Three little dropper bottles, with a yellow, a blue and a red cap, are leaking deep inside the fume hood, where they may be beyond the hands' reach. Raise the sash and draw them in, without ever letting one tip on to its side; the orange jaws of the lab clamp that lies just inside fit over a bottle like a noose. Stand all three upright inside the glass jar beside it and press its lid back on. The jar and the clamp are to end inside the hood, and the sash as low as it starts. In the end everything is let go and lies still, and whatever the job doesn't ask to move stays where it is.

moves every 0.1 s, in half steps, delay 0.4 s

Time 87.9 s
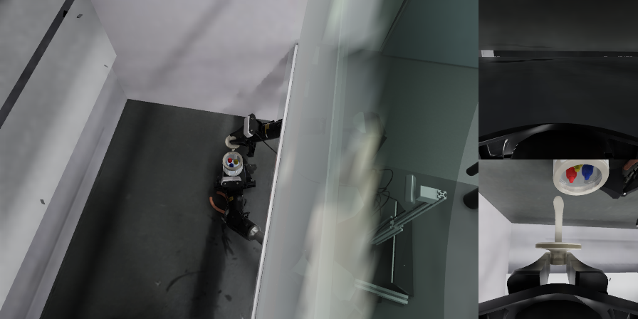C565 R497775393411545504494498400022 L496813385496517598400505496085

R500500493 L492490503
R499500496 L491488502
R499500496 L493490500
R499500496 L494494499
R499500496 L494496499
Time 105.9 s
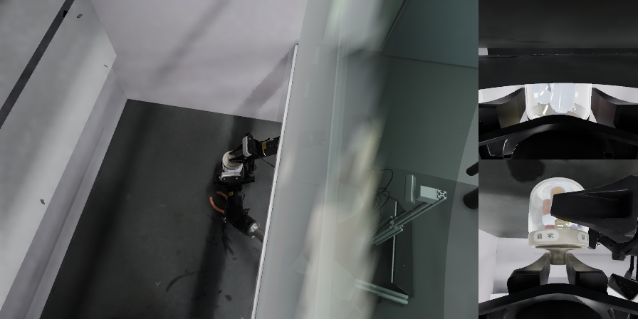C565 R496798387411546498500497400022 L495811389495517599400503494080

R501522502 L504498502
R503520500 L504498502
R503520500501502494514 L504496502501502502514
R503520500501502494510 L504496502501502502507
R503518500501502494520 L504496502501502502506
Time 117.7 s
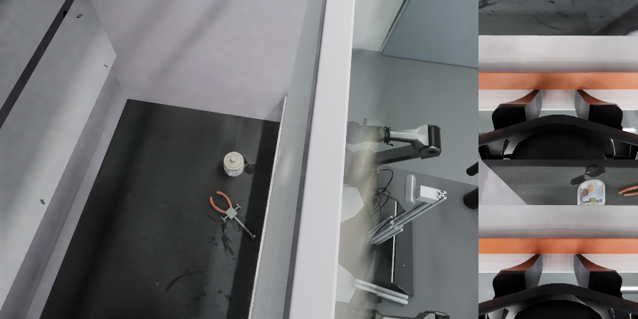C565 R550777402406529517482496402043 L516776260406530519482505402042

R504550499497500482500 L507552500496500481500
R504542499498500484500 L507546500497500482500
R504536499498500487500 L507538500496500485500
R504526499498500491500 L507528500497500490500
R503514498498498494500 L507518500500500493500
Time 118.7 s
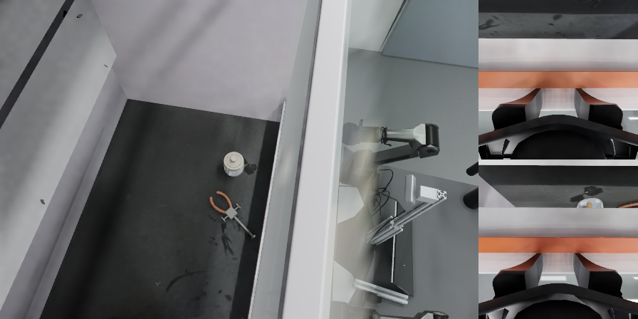C565 R550785402409538516481497402043 L517784260410539517483504402042

R495476504502502509500 L494472502503500510500
R495478504502502509500 L493476500503500510500
R495478504502502509500 L493478500503498508500
R494478502502502509500 L493478500503500508500
R496482501502500506500 L494482499502500506500
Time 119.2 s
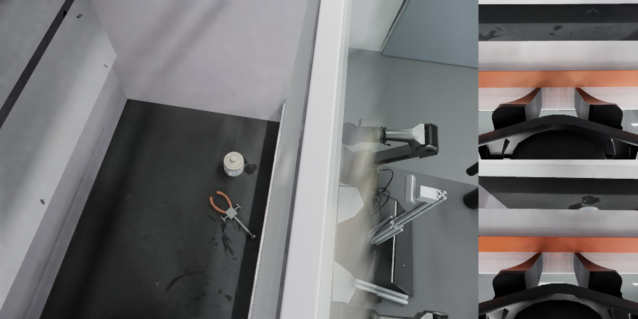C565 R551788401410542515482496402043 L517787260411543518482504402042

R497484500 L496482498500500507500
R497488500 L496486498
R499490498 L499490498
R499496498 L499494498
hold
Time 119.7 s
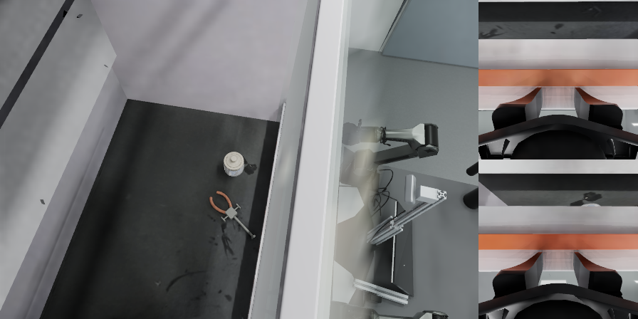C565 R550787402410540516481496402043 L517786261411542518482504402042

hold
hold
hold
hold
hold
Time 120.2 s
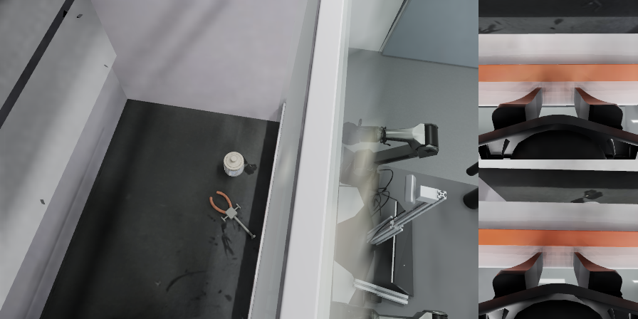C565 R550786402409539516482497402043 L516785260410540518482504402042

R507486500500500503500 L507486500
R513472498 L513472498500500503500
R531460494501502504500 L532460493501500504500
R545458494 L548460491
R551466494500502500500 L553468490500500500500
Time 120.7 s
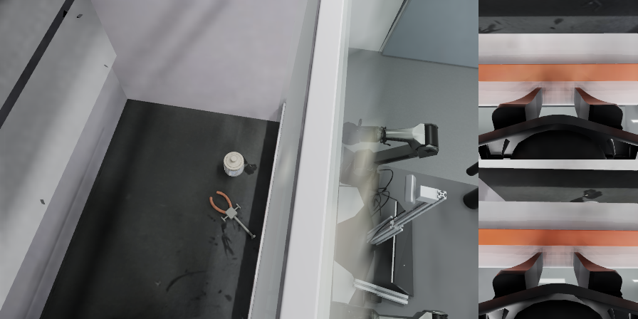C565 R550785402409539515482497402043 L516785260410540518482504402042

R549476496 L548476491
R536488495 L537488492
R526494498500502497500 L528494494
R516502501 L516504495
R507508502 L508508497
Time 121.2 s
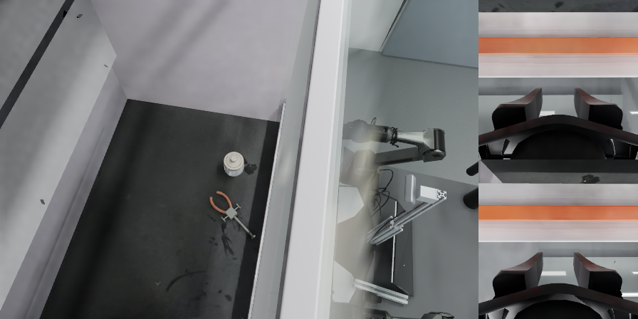C565 R557776400407534516482496402043 L523775259408534519481504402042

R501512502 L503512498
R500512503500500493500 L502510499
R500512503500500493500 L502510499
R500512500501500494500 L502512499
R498510501 L502510499
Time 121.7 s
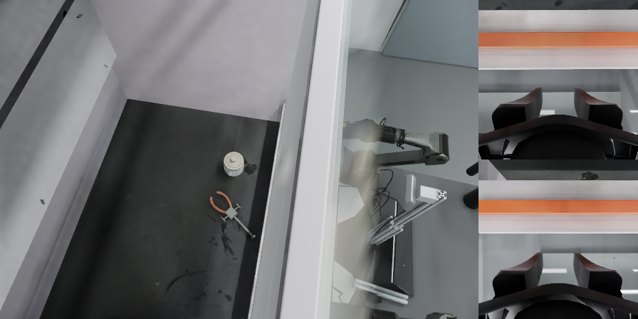C565 R561773400407532517481496402043 L527772258408534519481504402042

R498508501 L499508498
R498508501 L499506498
R500506500
R500504500
R500504500
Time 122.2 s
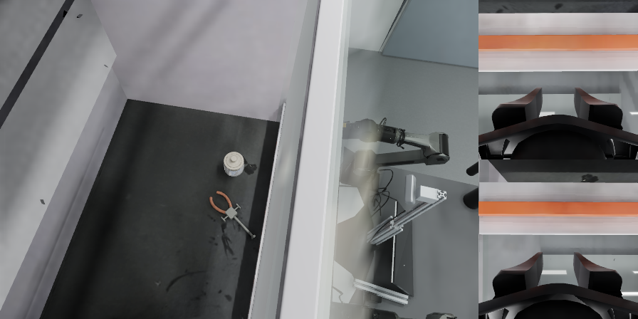C565 R561773400407533517481496402043 L528773258408536519481504402042

R500504500
hold
hold
hold
hold
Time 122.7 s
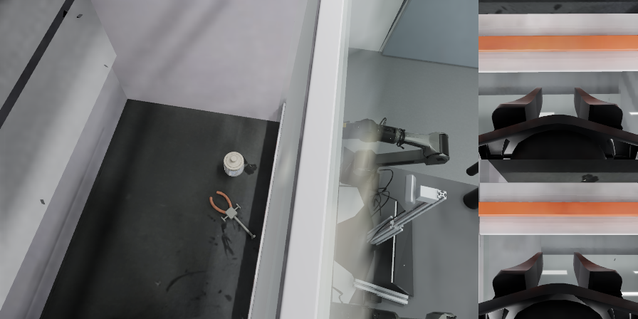C565 R561773400407533517480496402043 L528773258408536518482504402042

hold
hold
hold
hold
hold
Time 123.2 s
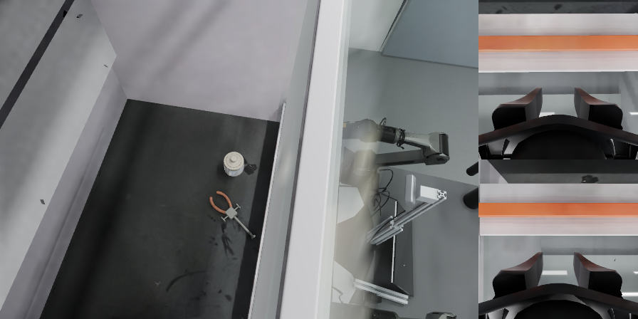C565 R562773400407534517480496402043 L528773258408536519482504402042

hold
hold
hold
hold
hold
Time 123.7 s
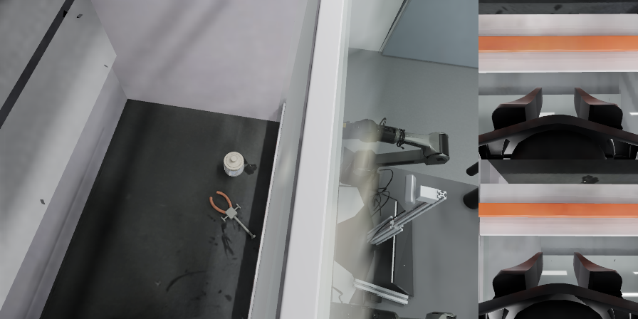C565 R562774400407534517480497402043 L528773258409536519482504402042

done
